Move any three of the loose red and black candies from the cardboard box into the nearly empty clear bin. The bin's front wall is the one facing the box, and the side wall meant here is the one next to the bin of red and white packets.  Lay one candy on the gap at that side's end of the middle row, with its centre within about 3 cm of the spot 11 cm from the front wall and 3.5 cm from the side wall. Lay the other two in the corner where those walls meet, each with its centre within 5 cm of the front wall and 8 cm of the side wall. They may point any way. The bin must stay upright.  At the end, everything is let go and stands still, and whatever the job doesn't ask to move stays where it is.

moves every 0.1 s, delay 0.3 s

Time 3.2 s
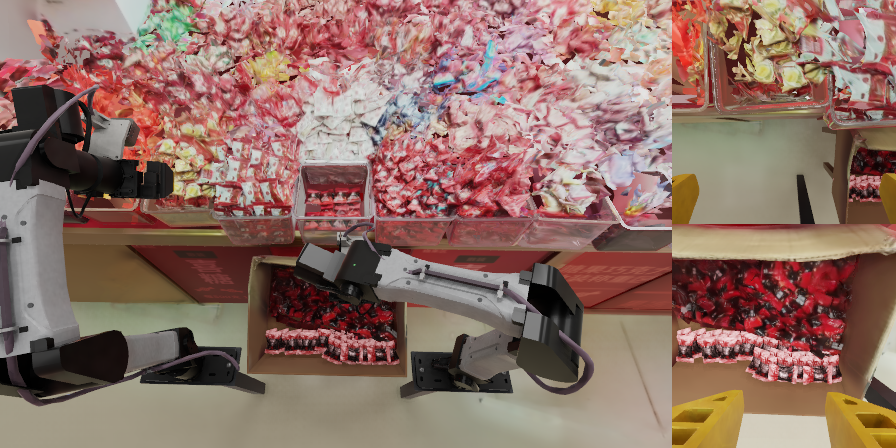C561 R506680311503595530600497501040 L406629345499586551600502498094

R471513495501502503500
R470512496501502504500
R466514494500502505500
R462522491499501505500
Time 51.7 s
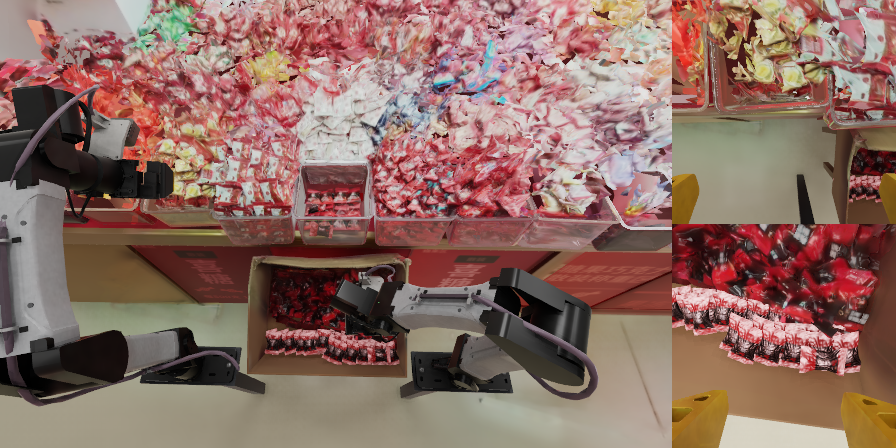C561 R516714299492599515600507504056 L406629345499586551600502498094

R507532485497501497500
R507524487497501497500
R504520489496501498500
R499517491497502500500
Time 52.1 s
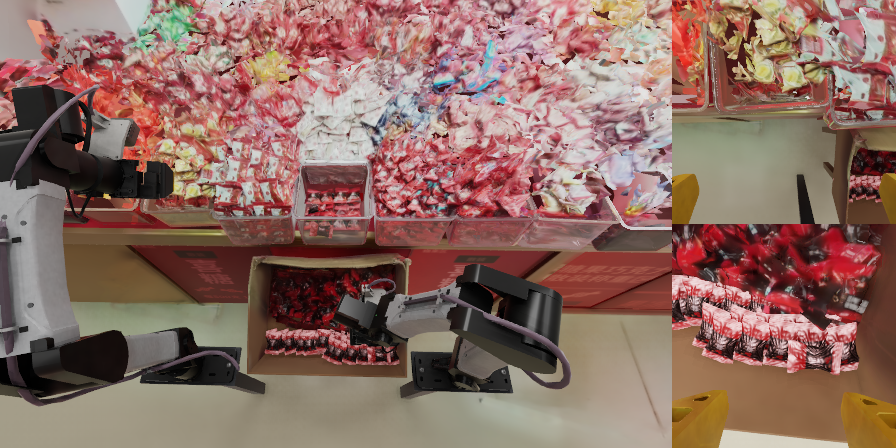C561 R519723295496599512600503504056 L406629345499586551600502498094

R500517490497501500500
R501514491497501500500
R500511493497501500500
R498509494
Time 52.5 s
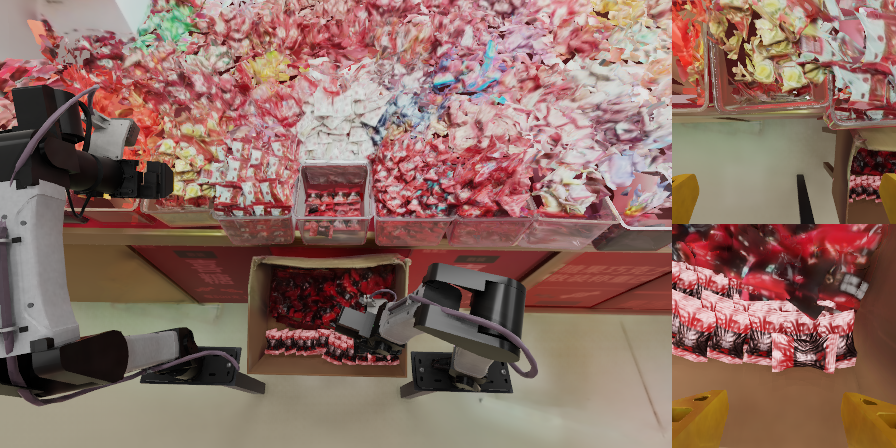C561 R522731291500600509600500503056 L406629345499586551600502498094

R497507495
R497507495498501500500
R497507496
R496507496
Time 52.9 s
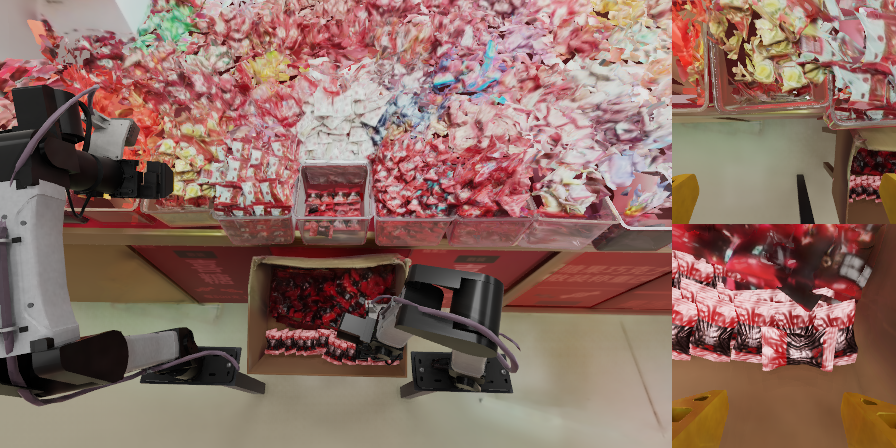C561 R523735289501600507600499503056 L406629345499586551600502498094

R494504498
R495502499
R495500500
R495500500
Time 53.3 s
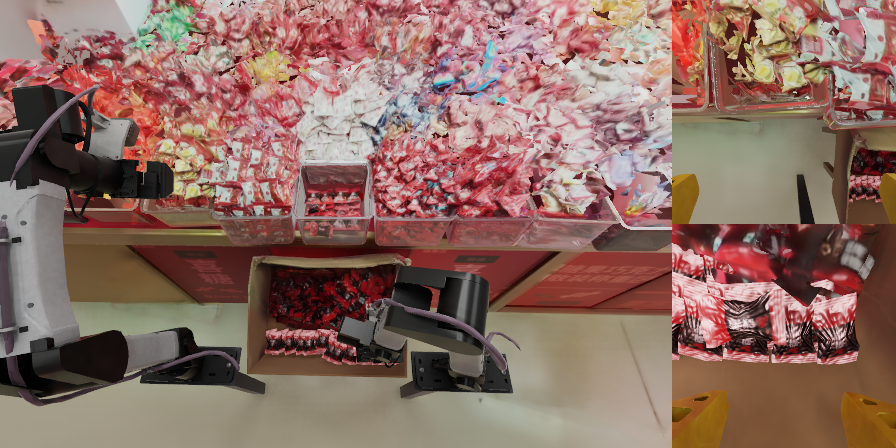C561 R524738287502600505600498503056 L406629345499586551600502498094

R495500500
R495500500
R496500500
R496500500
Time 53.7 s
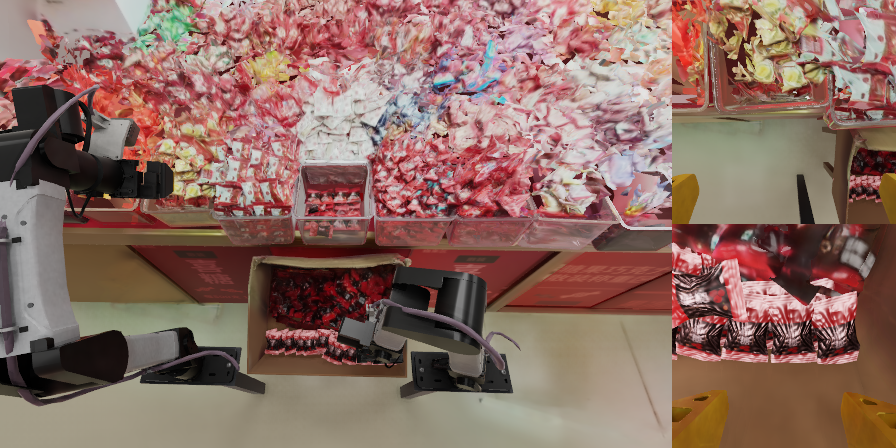C561 R524738287502600505600498502056 L406629345499586551600502498094

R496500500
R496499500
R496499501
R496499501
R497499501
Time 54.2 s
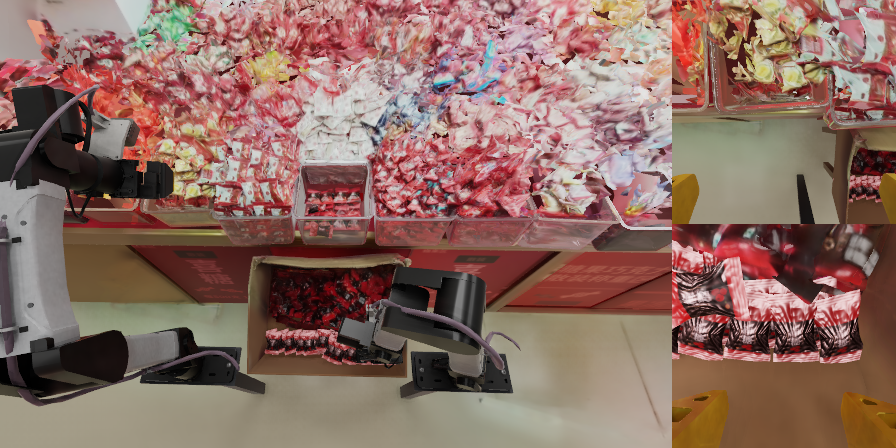C561 R524738287502600505600498502056 L406629345499586551600502498094

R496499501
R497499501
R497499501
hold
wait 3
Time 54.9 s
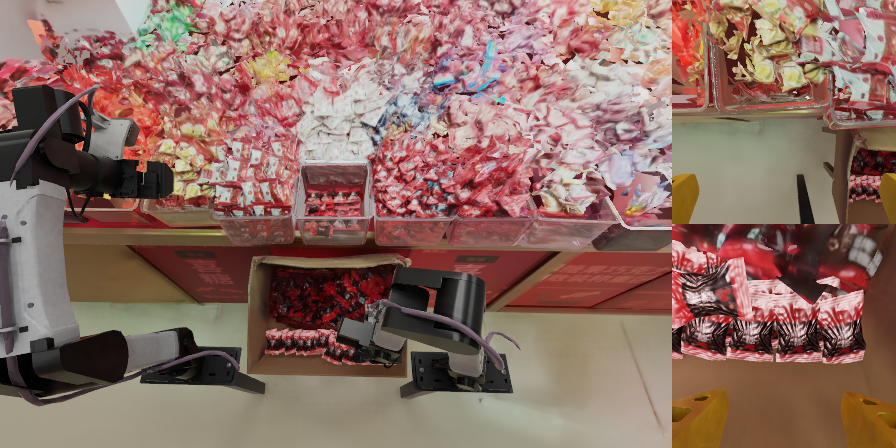C561 R523738287501600505600499502056 L406629345499586551600502498094

hold
R488506508494498500509
R479511514489496499509
R475514516487494499505
R488510507490493498500
R493511503491493499500
R495511503492494498500
R494513506493496498500
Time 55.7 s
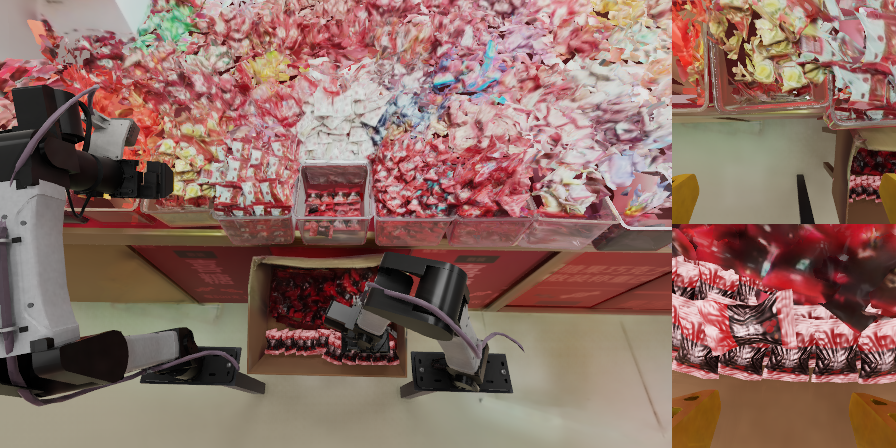C561 R515741292500600498600500502065 L406629345499586551600502498094

R495511505494496499500
R497509504494497499500
R500508502495497498500
R500508502495497498500
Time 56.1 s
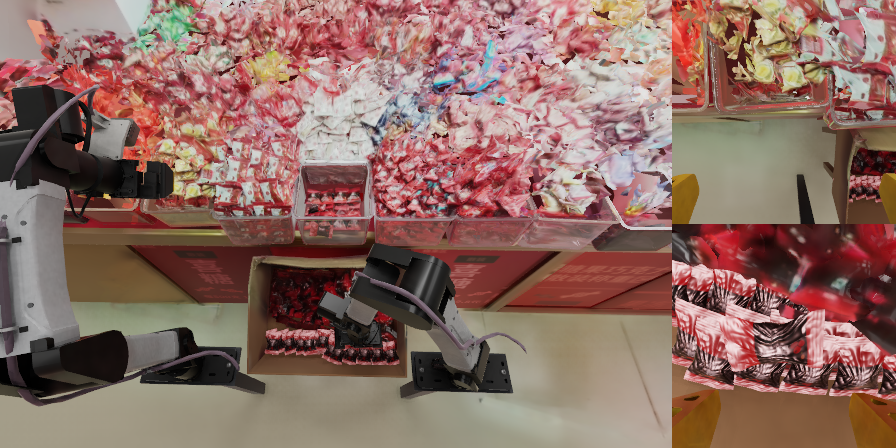C561 R511744294500600491600501506065 L406629345499586551600502498094

R500508502495497498500
R501508502496498498500
R502507501496498499500
R504505500497498498500
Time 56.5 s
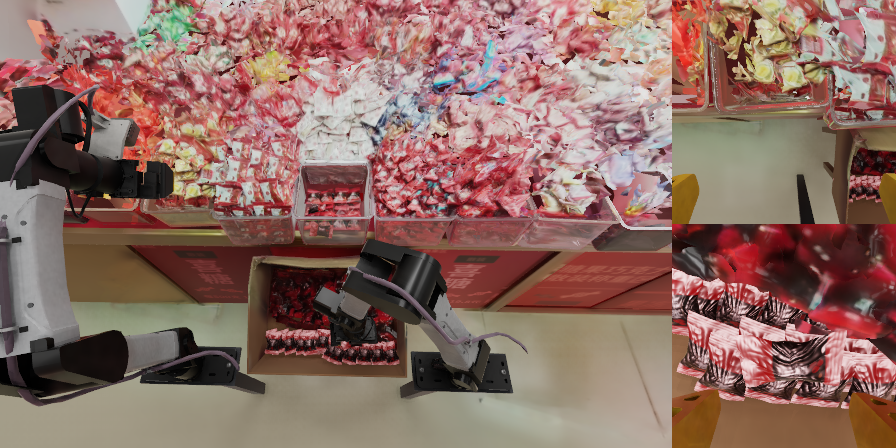C561 R508746296500599488600501507065 L406629345499586551600502498094

R506504499497498498500
R506503499498499498500
R507503499498499498500
R507504499498499498500
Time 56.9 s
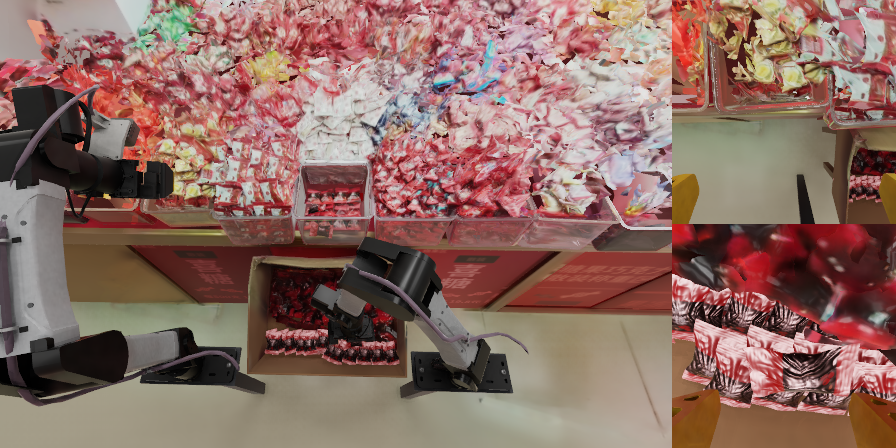C561 R507747297500599487600501508065 L406629345499586551600502498094

R507504499498499498500
R506503499
R503501499
hold
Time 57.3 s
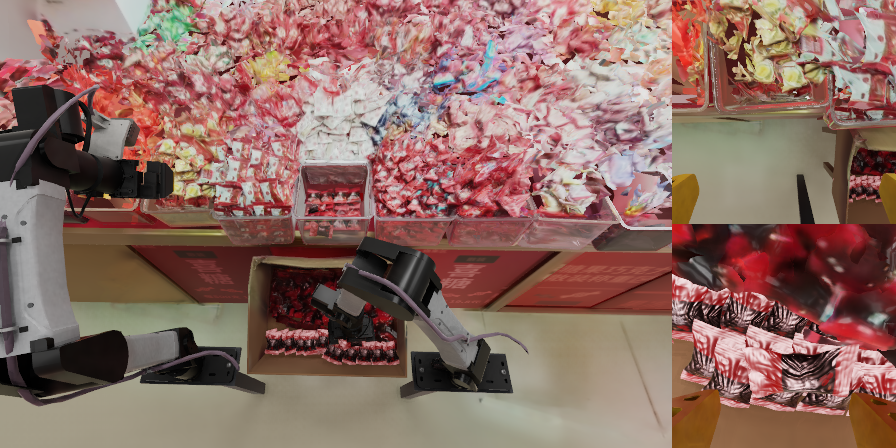C561 R507747297501599486600500509065 L406629345499586551600502498094

hold
hold
R501505500
R501509500
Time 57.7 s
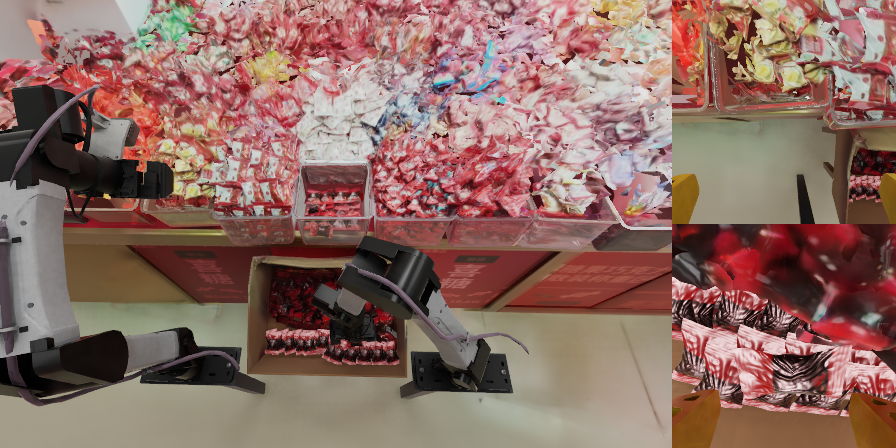C561 R508748297502599485600500510065 L406629345499586551600502498094

R501508500
R498507501
R495507503
R496506503
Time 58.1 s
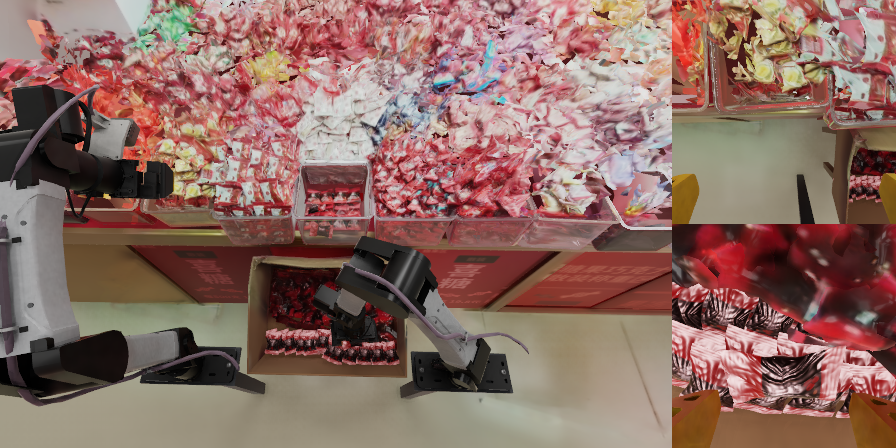C561 R510749296504599483600497510065 L406629345499586551600502498094

R497506502
R496506502
R496506502
R496506502
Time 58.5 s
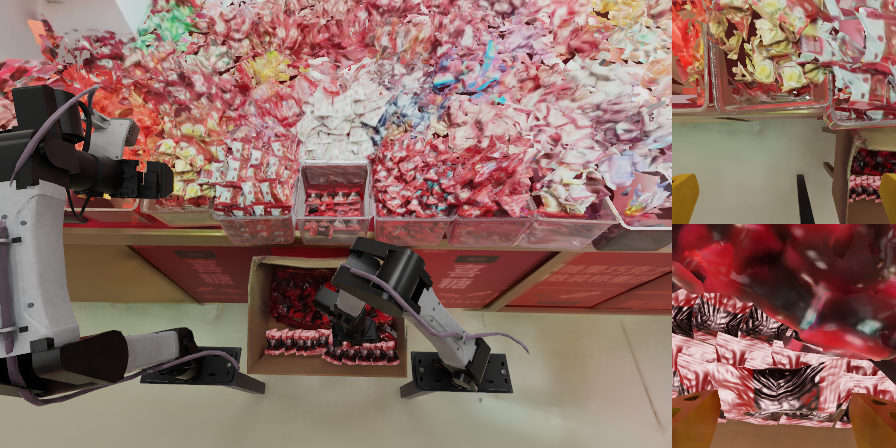C561 R510752296504599483599497510065 L406629345499586551600502498094

R495503502
R495502502
R495501502
R495501502
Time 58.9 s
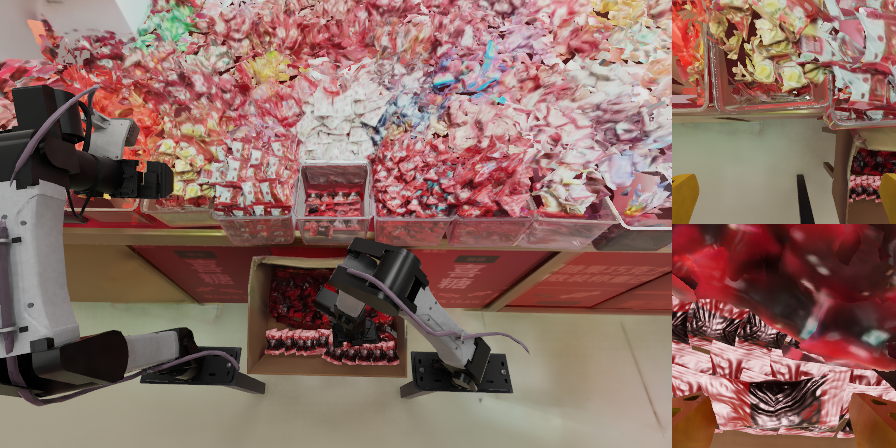C561 R510753296505598483599497510065 L406629345499586551600502498094

R495501502
R495501502
R495501502
R496501502
R496500502
R496500502
R497500502
R497500502
R497500502
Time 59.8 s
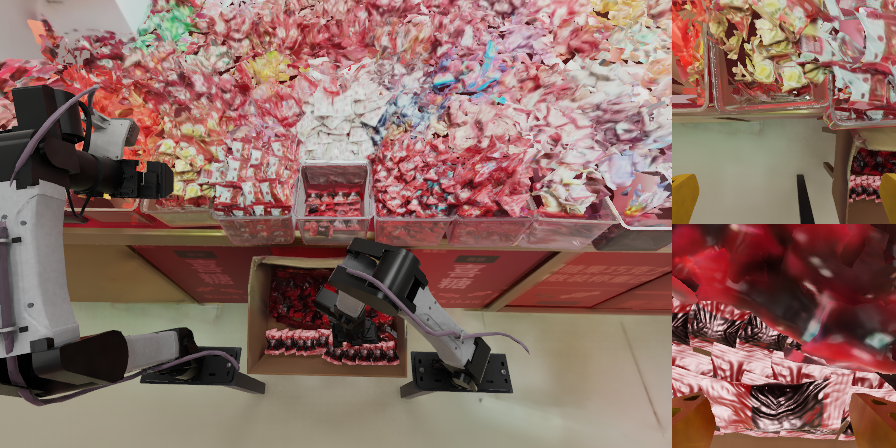C561 R510754296504599483600497510065 L406629345499586551600502498094

R498500501
R498500501
hold
R499500501500500500470
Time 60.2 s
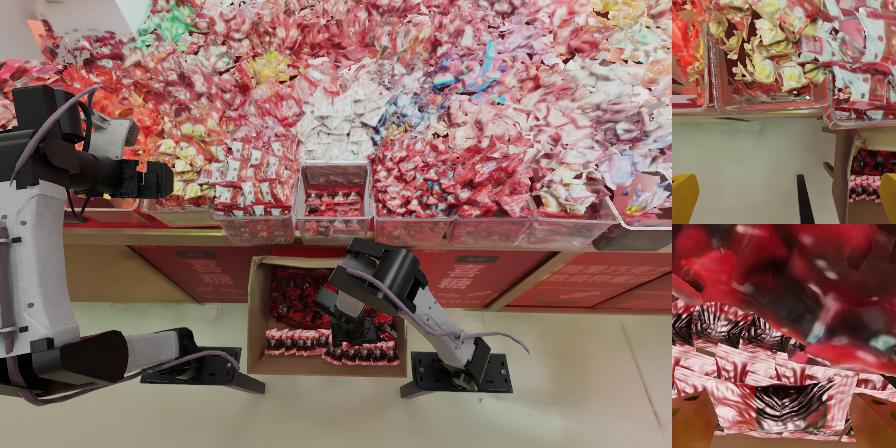C561 R510754296503599483600498509065 L406629345499586551600502498094

R499500501500500500470
R503498501500500499484
R504498500500500499488
R504498500500500499488
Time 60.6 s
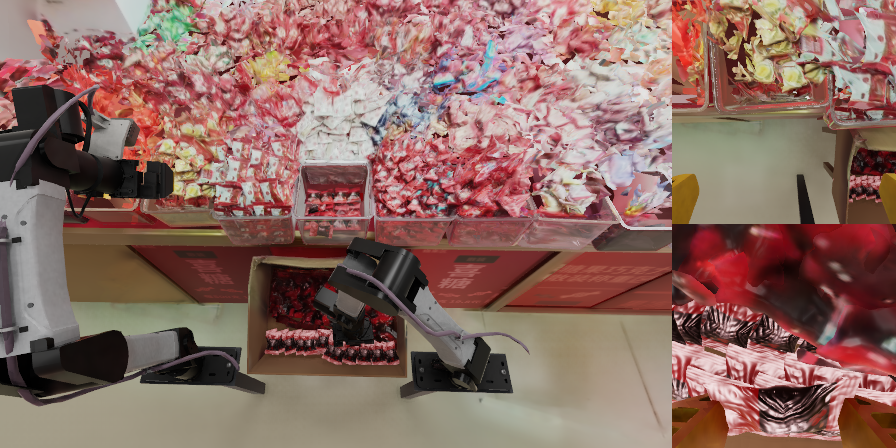C561 R508754296502599483600500509049 L406629345499586551600502498094

R504498500500500498488
R502495501
R500492502
R498486503
R498480503
R501469501
R499460502
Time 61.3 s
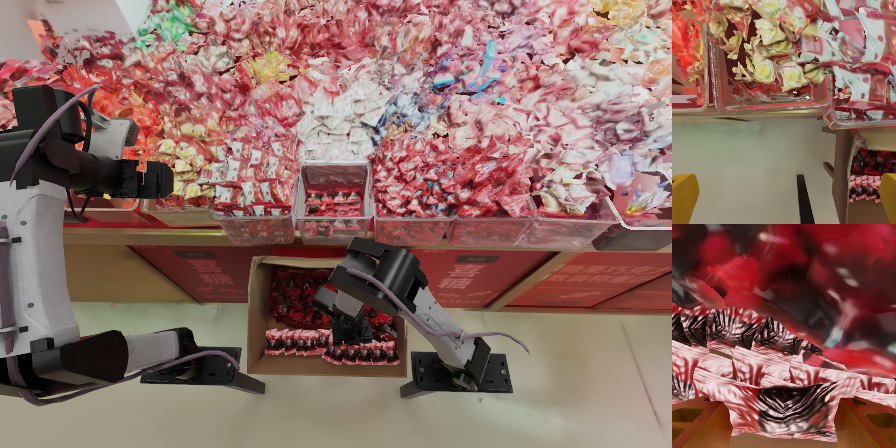C561 R507753297501599483600500509047 L406629345499586551600502498094

R498444504506501503490
R499434506510501505490
R502427508512502505490
R504429508513503504490
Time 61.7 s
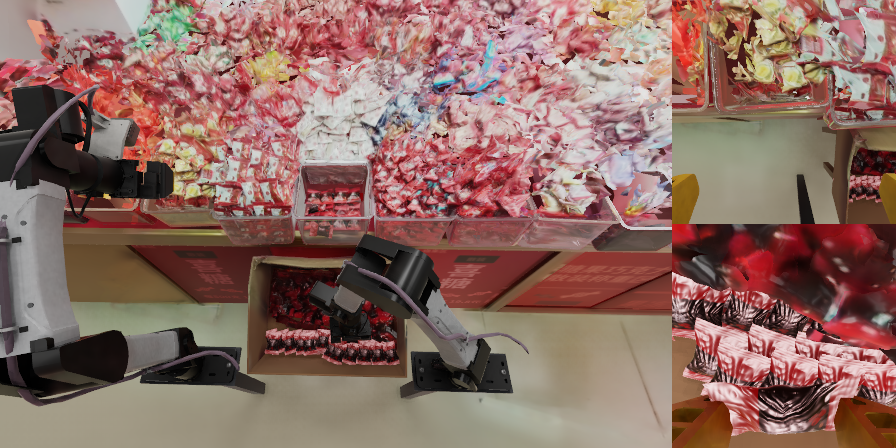C561 R506745297501599483600500509047 L406629345499586551600502498094

R505432510512503504490
R504434513512503504490
R499433520511503504490
R491431527511503506490
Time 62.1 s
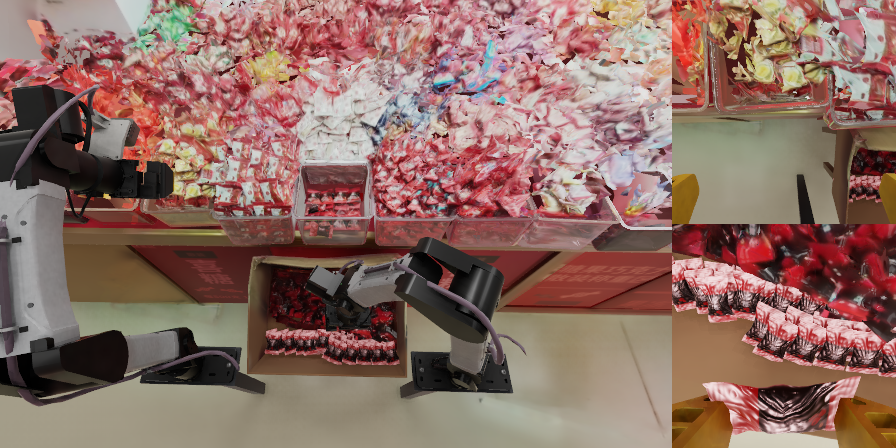C561 R503721301492600495599508509047 L406629345499586551600502498094

R489431531510503507490
R491433534509503506490
R492435538508502506490
R492438541508501506490
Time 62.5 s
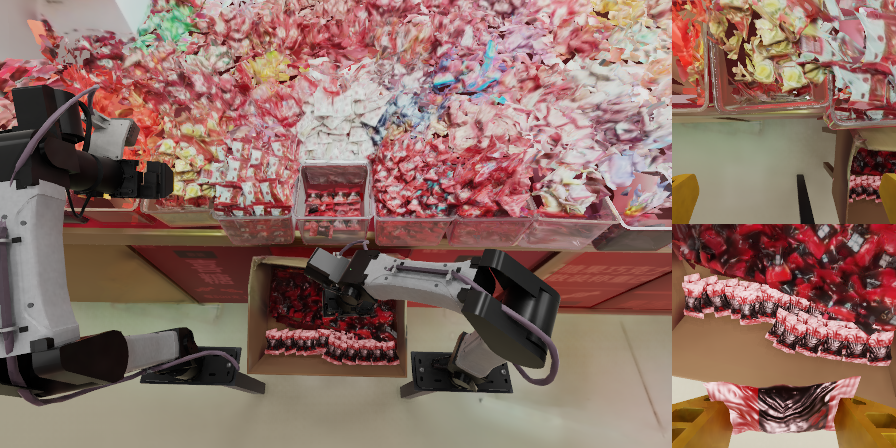C561 R501699307487599504599513507047 L406629345499586551600502498094

R492443546507500506490
R492451549505499505490
R495469546502498503490
R496482539499498502490
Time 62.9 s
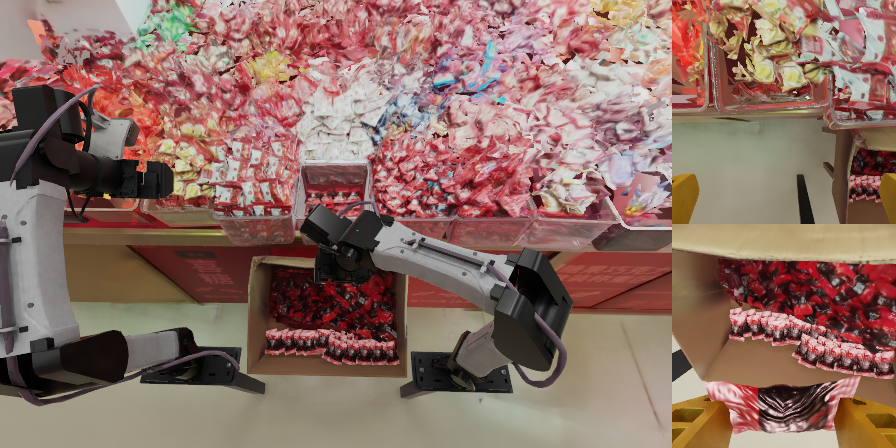C561 R496678320479597513598521504047 L406629345499586551600502498094

R497488533498497501490
R498491521497497501490
R498493523497497501490
R498495527497497501490
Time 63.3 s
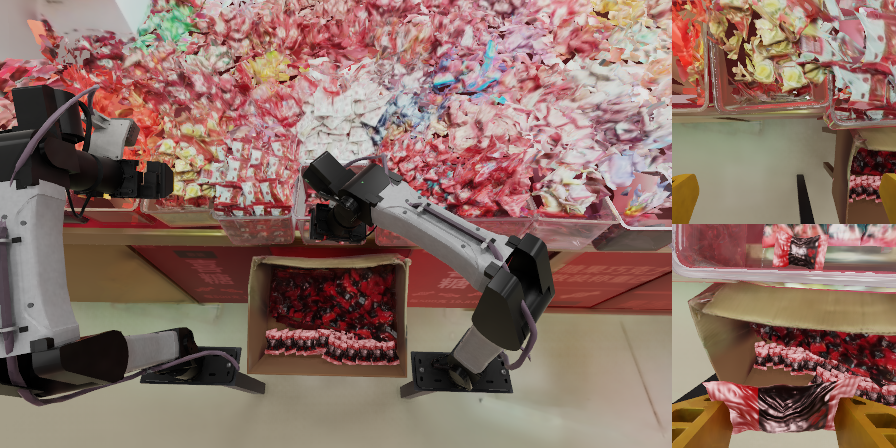C561 R494666338474595519596526502047 L406629345499586551600502498094

R497496533497498502490
R499499524497498501490
R499499519497498501490
R499498515496497501490
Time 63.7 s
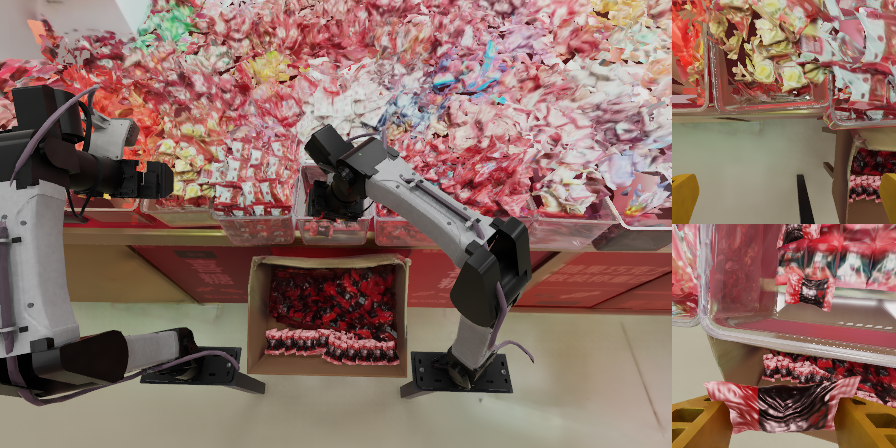C561 R492664350471594519596529502047 L406629345499586551600502498094

R499498515496498501490
R500500512497498501490
R500501508497498500490
R501500505497498500490
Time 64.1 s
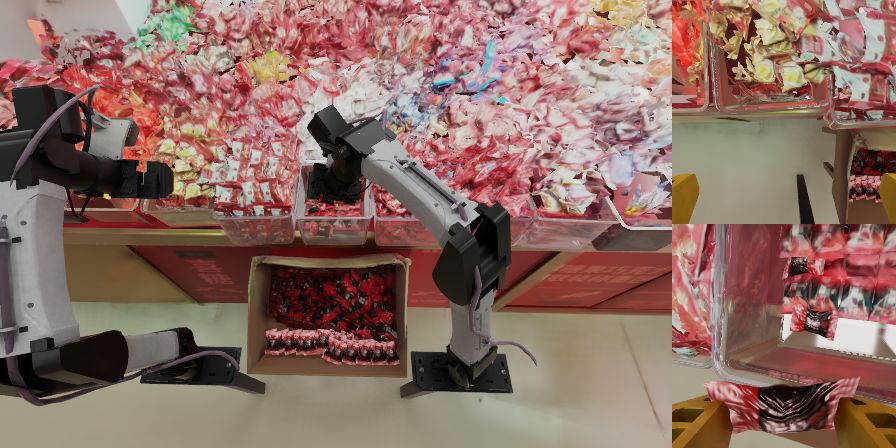C561 R491663359469593518595531502047 L406629345499586551600502498094

R502500504497499500490
R503501503497499500490
R502501503497499499490
R502501503496499499490
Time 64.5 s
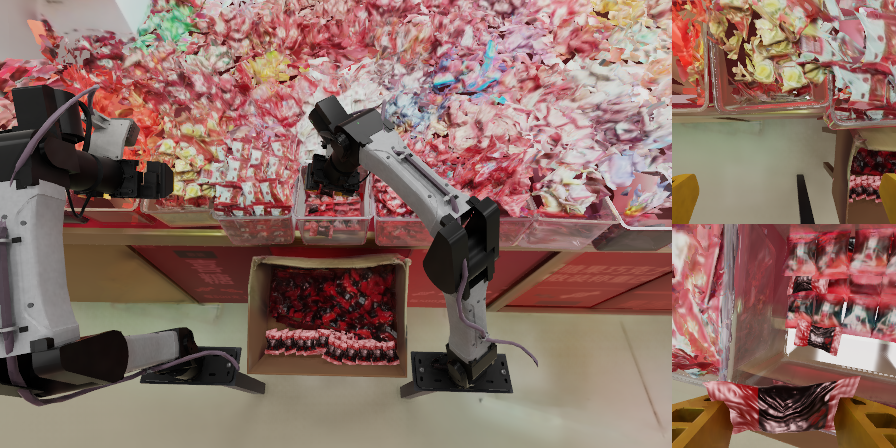C561 R490663364467593518594533502047 L406629345499586551600502498094

R502502501497499499490
R503502499497499499490
R503502496497498499490
R503502495497498499490
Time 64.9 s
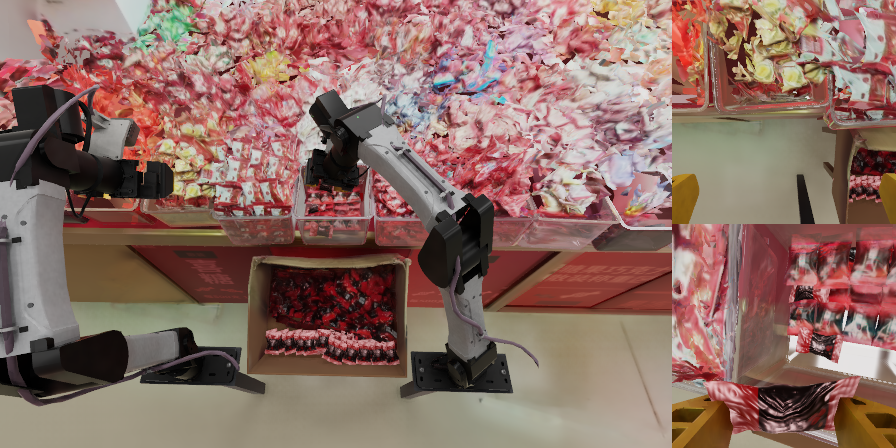C561 R489662366467593517594533502047 L406629345499586551600502498094

R504503495497499499490
R504503495497499499490
R503502496
R502502497
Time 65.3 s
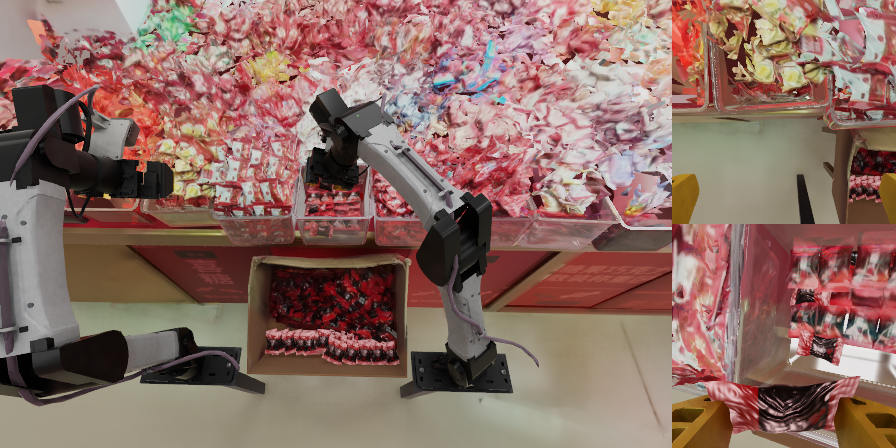C561 R489662367467593517594533502047 L406629345499586551600502498094

R501501498
hold
hold
R501516499494500500490
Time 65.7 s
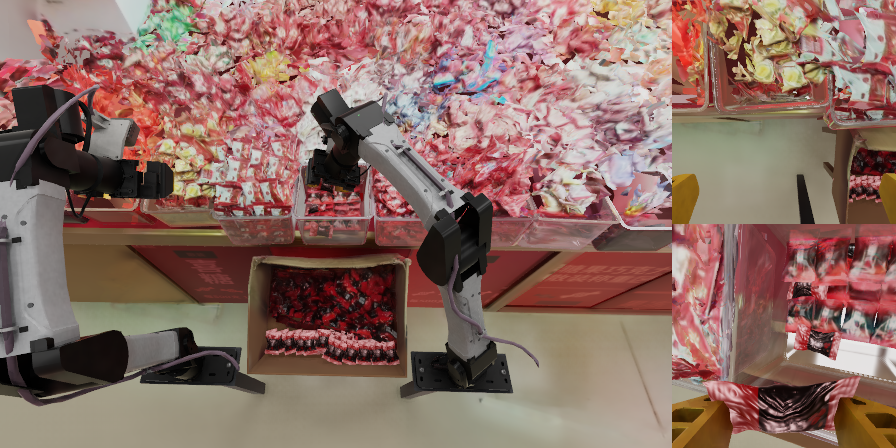C561 R490662366467593515594533502047 L406629345499586551600502498094

R501531499488500500490
R501535499486500500490
R499541496485500500490
R497539495485500502490
R496534494487500502490
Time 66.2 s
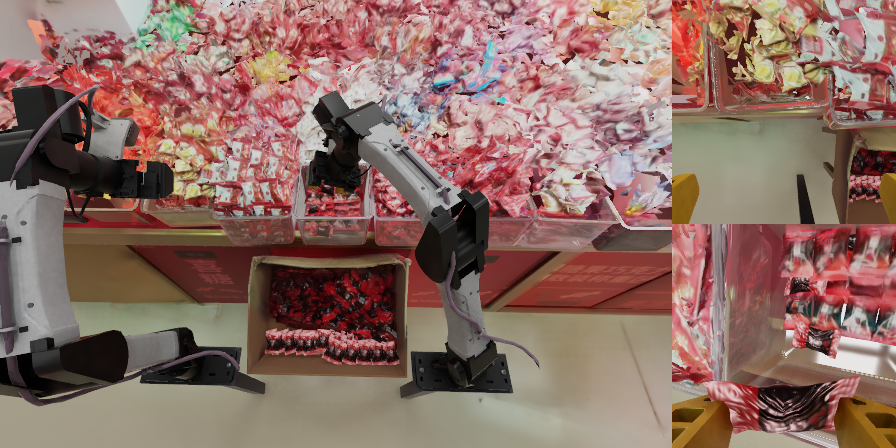C561 R491667366467594509594533500047 L406629345499586551600502498094

R496540491487500501490
R495542488487499501490
R495541486488499501490
R496531489491500500490
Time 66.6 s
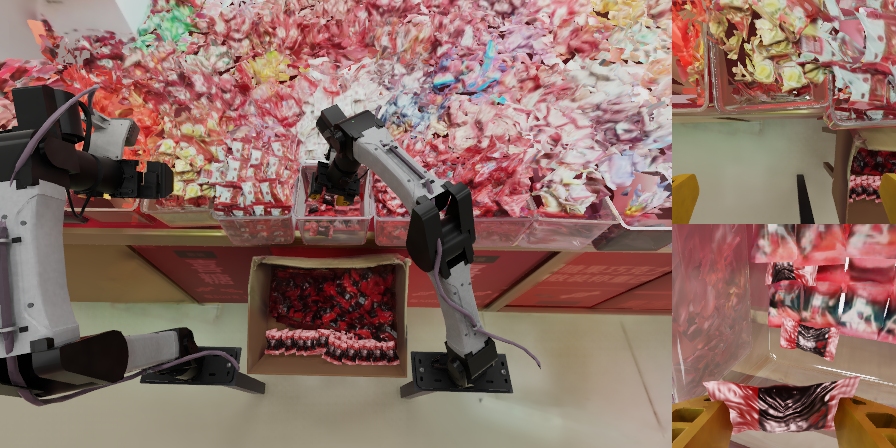C561 R490679366466594495594533494047 L406629345499586551600502498094

R497525489494500500490
R496521490496500500490
R496521488495500500490
R496519489495500499490
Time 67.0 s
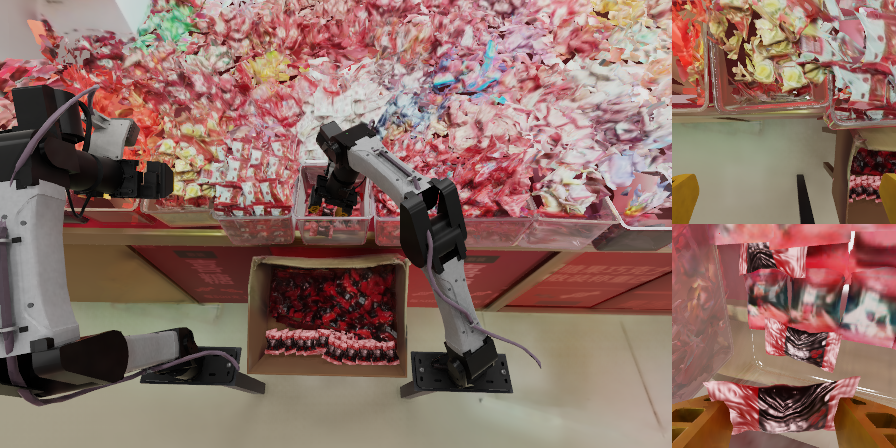C561 R489690363466593485594533491047 L406629345499586551600502498094

R496519490495501499490
R497519490496501499490
R496517489496501499490
R496516489496500499490
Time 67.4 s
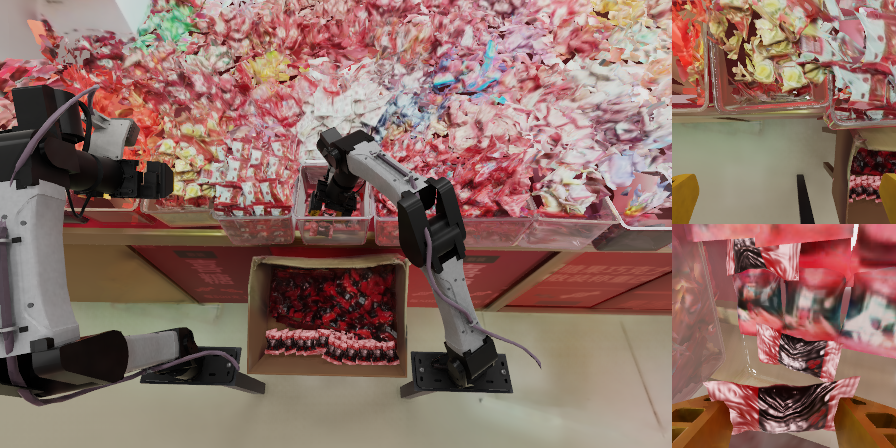C561 R489694362465592483594533491047 L406629345499586551600502498094

R495516489496500499490
R495515489496500499490
R496513489496501499490
R496510490497501499490
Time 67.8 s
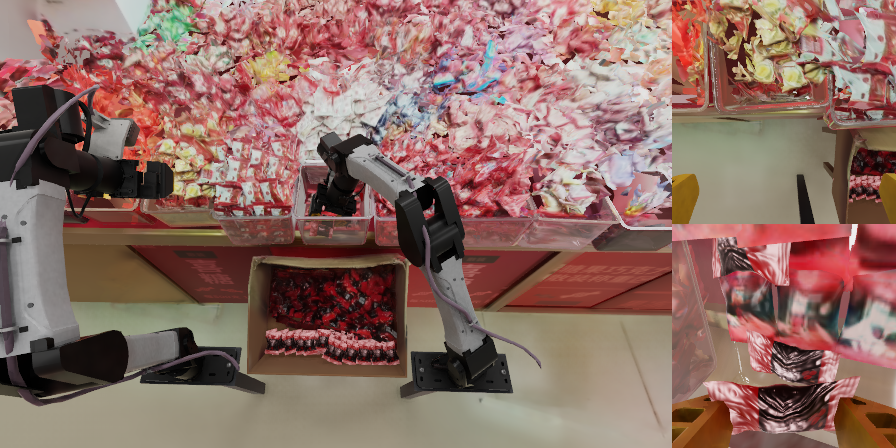C561 R489697361465592482594533490047 L406629345499586551600502498094

R496509491
R496508492
R496507492
R497506493
